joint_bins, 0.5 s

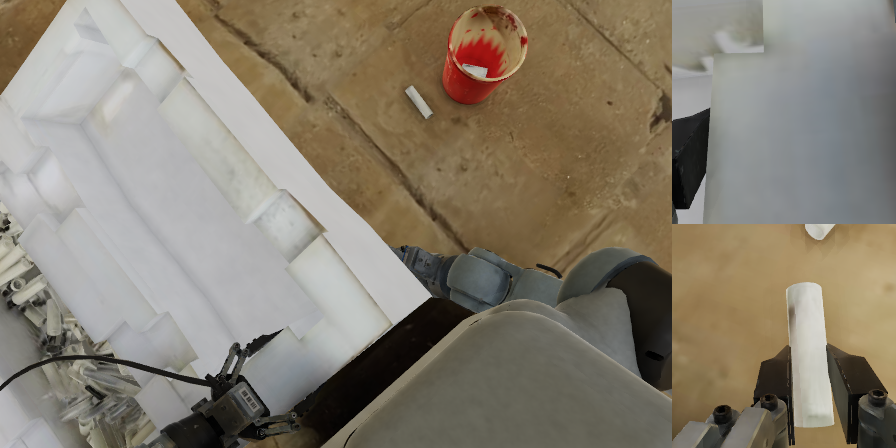R joints -99 70 17 104 0 -26 -10, 246 -147 64, 50 28 -82, 49 -87 0, 19. L joints 101 -35 -52 -139 -33 16 68, 179 54 492, -2 -92 -40, -100 3 -2, 82. Camera 143 30 1331, 16 -14 -98, -65 -76 0

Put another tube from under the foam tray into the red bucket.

127 124 133 131 132 127 123 0 128 128 128 128 128 128 128 179
